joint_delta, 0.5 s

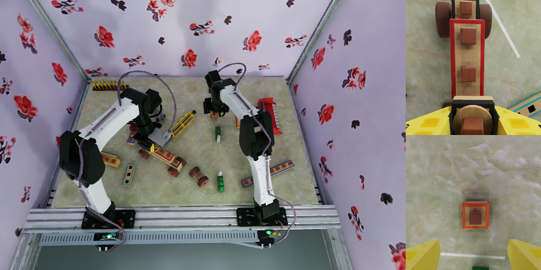R joints 21 132 116 -60 3 15, 477 -132 67, 25 4 -97, 10 -100 -1, 57. L joints -27 107 93 -86 15 96, 259 126 133, -25 -17 -95, -84 53 13, 31. Camera -121 -44 912, 48 -3 -88, -2 -100 2

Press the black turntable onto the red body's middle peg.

R500500500500500500499 L500496490521502501469
